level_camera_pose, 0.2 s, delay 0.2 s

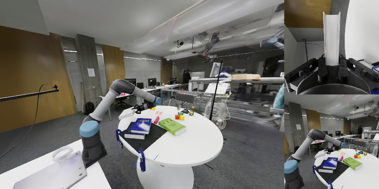R -135 419 1028, -95 29 6, 29 96 -4, 35. Camera 590, -1 20 98, 100 5 0
R466605507405529506529596496035

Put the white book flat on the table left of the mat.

R442605517406534502534594500000
